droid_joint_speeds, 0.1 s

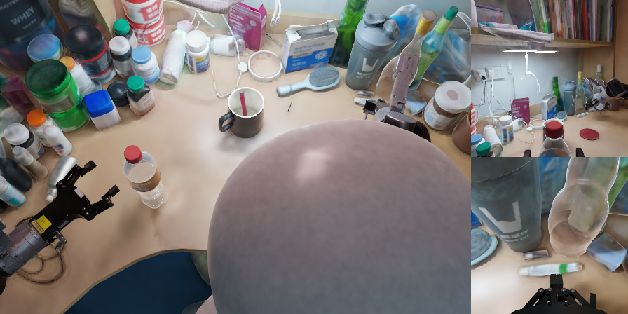R joints 2 9 12 -107 36 56 -41, 477 -415 58, 64 -39 -66, -52 -86 0, 0. L joints 27 47 -24 -106 -51 0 -63, 360 252 246, 51 -86 0, -86 -51 0, 62. Camera 22 83 968, 40 -11 -91, -25 -97 0

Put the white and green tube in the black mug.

[0.16, 0.30, -0.05, 0.40, 0.02, -0.11, 0.41, 1.00, 0.00, 0.00, 0.00, 0.00, 0.00, 0.00, 0.00, 0.11]
